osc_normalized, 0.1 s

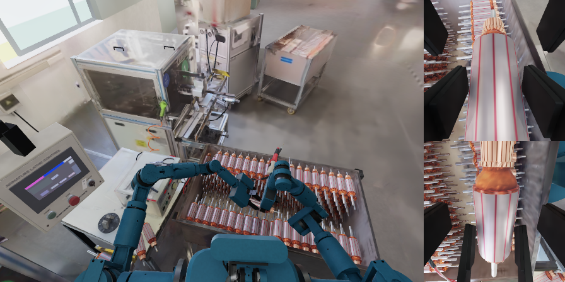R 418 -153 236, 2 7 -100, -95 33 0, 72. L 428 -121 214, -25 -71 -66, -94 34 -1, 46. Camera -116 59 1202, 70 5 -71, 5 -100 -2

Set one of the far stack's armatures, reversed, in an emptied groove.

[0.000, 0.000, 0.000, 0.000, 0.000, 0.000, -1.00, 0.000, 0.001, 0.050, 0.000, 0.000, 0.000, 1.00]
